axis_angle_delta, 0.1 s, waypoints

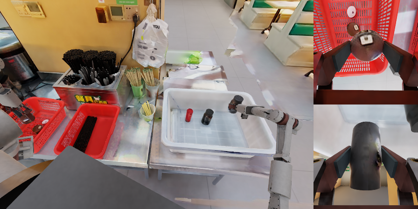R 831 -127 181, 71 28 -64, -38 92 -2, 51. L 253 859 178, 0 0 -100, 25 -97 0, 57. Base. Head 26 47. Camera 107 27 804, 62 30 -73, 44 -90 1

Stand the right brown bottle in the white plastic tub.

right position: -0.3 0.9 -4.4; rotation: 0.37 -0.03 0.93 2.6; gripper: 1.1
left position: -3.3 3.3 -1.7; rotation: -0.50 0.24 0.83 0.5; gripper: 1.7
base: 0.0 0.0 0.0
head: -0.2 0.0
